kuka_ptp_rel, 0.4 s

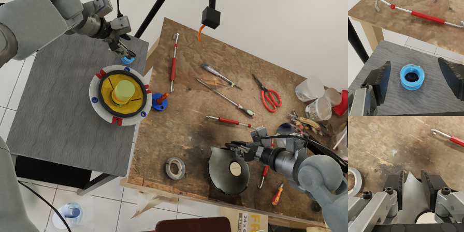R joints -47 -6 -3 118 82 -41 -6, 420 -318 142, 40 25 -88, 52 -86 0, 24. L joints -16 -62 81 -49 -78 1 42, 682 38 74, 28 -74 -61, -91 -41 7, 59. Camera 82 235 926, 40 -37 -84, 11 -89 44

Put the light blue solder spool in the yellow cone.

R: GRIP(23.8)
L: PTP_REL {A1 -0.20, A2 -3.39, A3 1.94, A4 6.32, A5 3.30, A6 -2.88, A7 6.05}
L: GRIP(58.2)
